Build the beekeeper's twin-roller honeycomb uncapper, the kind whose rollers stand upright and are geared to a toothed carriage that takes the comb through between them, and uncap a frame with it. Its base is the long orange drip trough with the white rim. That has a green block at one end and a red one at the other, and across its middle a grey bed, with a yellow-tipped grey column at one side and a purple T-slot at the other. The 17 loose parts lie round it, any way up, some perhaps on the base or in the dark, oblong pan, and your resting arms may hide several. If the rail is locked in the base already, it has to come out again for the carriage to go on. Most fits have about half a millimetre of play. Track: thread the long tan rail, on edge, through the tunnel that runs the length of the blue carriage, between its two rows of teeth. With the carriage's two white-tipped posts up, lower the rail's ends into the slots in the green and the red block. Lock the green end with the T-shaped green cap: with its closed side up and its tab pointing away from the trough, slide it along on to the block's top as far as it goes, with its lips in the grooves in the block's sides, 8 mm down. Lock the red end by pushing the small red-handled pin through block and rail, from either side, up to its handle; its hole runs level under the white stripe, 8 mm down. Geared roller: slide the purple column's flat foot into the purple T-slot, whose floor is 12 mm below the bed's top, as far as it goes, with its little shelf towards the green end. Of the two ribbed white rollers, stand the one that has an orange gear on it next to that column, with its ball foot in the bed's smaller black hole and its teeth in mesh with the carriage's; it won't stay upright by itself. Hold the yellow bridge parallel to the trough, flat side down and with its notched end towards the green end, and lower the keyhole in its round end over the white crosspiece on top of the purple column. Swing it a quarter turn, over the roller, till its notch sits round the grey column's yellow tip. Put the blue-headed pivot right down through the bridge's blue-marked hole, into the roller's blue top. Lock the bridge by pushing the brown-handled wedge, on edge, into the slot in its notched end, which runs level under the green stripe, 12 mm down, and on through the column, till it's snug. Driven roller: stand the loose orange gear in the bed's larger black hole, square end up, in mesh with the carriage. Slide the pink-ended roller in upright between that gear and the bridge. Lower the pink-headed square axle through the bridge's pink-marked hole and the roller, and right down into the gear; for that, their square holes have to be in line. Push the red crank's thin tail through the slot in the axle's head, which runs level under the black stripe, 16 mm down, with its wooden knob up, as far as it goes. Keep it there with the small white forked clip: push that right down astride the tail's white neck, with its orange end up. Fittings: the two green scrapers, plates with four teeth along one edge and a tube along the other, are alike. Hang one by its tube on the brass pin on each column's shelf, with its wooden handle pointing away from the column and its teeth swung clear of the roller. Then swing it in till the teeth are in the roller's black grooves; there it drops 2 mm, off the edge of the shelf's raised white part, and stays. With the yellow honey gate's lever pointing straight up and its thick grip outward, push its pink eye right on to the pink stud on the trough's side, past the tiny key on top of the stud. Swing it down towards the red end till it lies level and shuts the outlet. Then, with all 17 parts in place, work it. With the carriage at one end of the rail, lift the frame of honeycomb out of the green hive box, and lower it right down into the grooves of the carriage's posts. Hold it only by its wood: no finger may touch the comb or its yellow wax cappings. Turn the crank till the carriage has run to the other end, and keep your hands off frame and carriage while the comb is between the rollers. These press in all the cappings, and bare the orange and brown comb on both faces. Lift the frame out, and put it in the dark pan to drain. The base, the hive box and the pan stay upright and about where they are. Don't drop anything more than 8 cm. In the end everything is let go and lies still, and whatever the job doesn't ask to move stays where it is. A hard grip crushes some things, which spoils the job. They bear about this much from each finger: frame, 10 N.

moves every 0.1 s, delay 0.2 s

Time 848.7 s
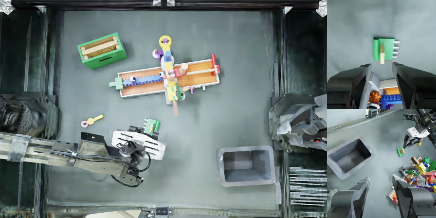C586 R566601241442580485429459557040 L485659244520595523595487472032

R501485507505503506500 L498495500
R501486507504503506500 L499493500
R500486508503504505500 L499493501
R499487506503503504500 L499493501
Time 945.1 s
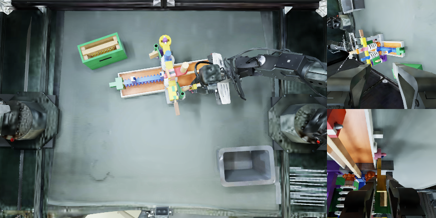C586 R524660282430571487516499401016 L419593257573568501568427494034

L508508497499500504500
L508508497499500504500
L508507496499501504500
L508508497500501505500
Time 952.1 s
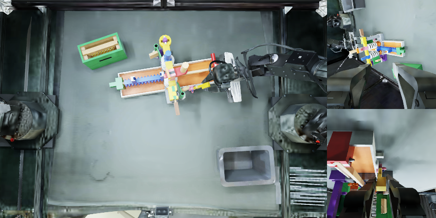C586 R534664284430571488516499401017 L420593257574568501568426494034

R504508498499500500509 L507508498499500504500
R503507498 L508508498500500505500
R503508498 L508507498499499504500
R503509498 L508508497499500504500
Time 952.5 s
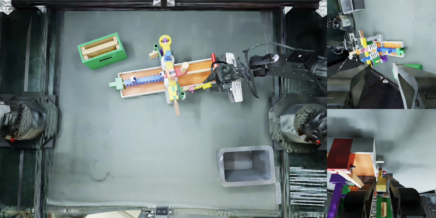C586 R535666285430571488516500401017 L419593257573568502568427494034

R502508498 L508507496499501504500
R501505497 L508508496499501505500
R500502497 L508508497499501505500
R500502497 L508508498499500504500
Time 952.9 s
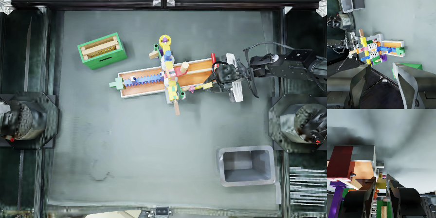C586 R536668285430571488516499401017 L419593257573568501568427494034

R500502497 L508508498499499504500
R500501497 L508507497499500504500
R500501497 L508508496499501505500
R500501497 L508508496499501505500
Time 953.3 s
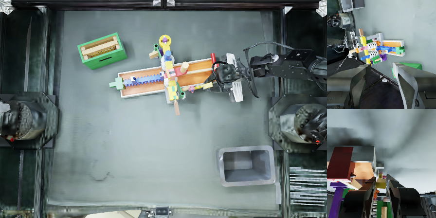C586 R536668285430571488516499401017 L419593257574568502568427495034

R500501497 L508508497499500505500
R499501497 L508508498500500505500
R499501496 L508508498500500504500
R499501497 L508508496499501504500
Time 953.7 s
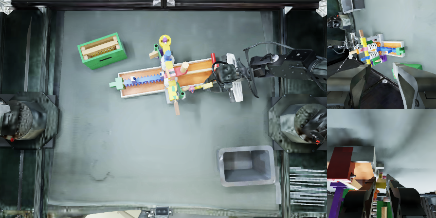C586 R537668285430571488516499401017 L419593257573568502568427494034

R499501497 L508508496499501505500
R499501496 L508508497499500505500
R499501496 L507508498499500505500
R499500497 L508508497499500505500
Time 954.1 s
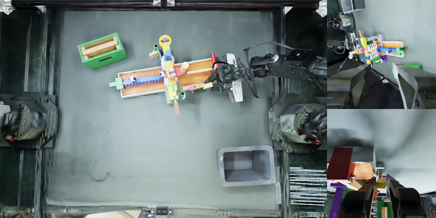C586 R537668285430571488516499401017 L419593257573568501568427494034

R499500497 L508508498499500505500
R499501497 L508508497499500504500
R499501497 L508508498499500504500
R499500497 L508507497499500504500
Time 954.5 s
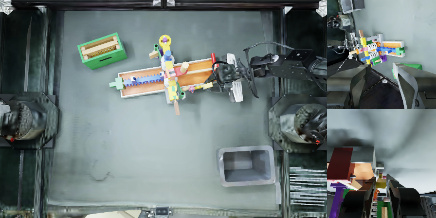C586 R537668285430571488516499401017 L419593257573568501568427494034

R499500497 L508507497500500504500
R499501497 L508508497500500505500
R499501497 L508508495500502505500
R499500497 L507508497500501505500
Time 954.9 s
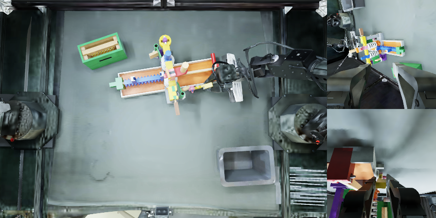C586 R537668285430571488516499401017 L419593257574568501568427495034

R499501497 L508508498499500504500
R499500497 L508508498499499504500
R499500497 L508507498499499504500
R499500497 L508508496499501505500
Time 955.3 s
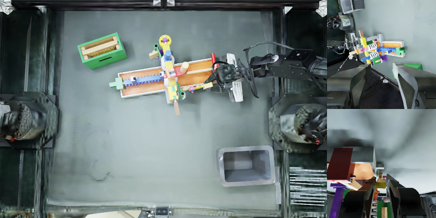C586 R537668285430571488516499401017 L419593257574568502568427495034

R499500497 L508508495499501505500
R499500497 L507508497499501505500
R499500497 L507508497500500505500
R499501497 L508508498499499504500
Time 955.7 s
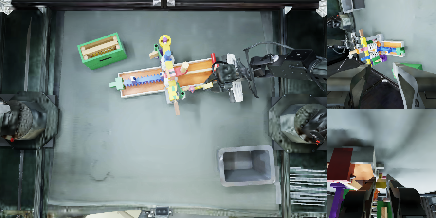C586 R537668285430571488516499401017 L419593257573568501568427494034

R499501497 L508508496499501504500
R499501497 L508507497500501504500
R499500498 L508508498500500505500
R499500498 L508508497499500505500
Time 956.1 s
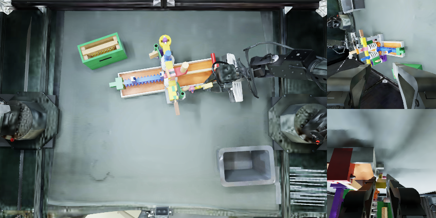C586 R537668285430571488515499401017 L419593257573568501568427494034

R499500498 L508508497499500505500
R500500499 L508508497499500505500
R500500500 L508508498500500505500
R500500500500500500514 L508508498500500504500
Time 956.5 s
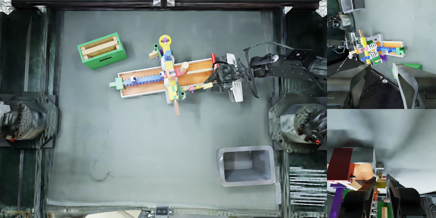C586 R537668285430571488516499401017 L419593257573568501568427495034

R499499500500500500513 L508508497500501505500
R499500499500500500508 L508508496499501505500
R498499497 L507508496499501505500
R498499497 L508508497499500504500
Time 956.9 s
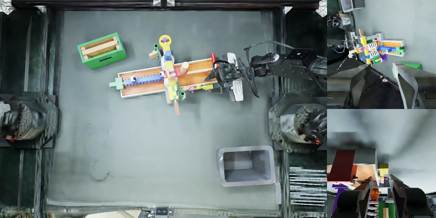C586 R537669286431571489515499401029 L419593257573568501568427494034

R498499497 L508508497499500504500
R510488498 L508507497499500504500
R521477500 L508508497499500505500
R525466498501494500500 L508508496499501505500
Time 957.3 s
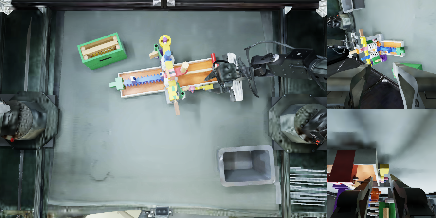C586 R538668286431571489514499401030 L419593257574568502568427495034

R524461494502488499500 L508508496499501505500
R513467488504482497500 L508508497500501505500
R501472488506478497500 L508508498500500505500
R493477487506476496500 L508508497499500505500
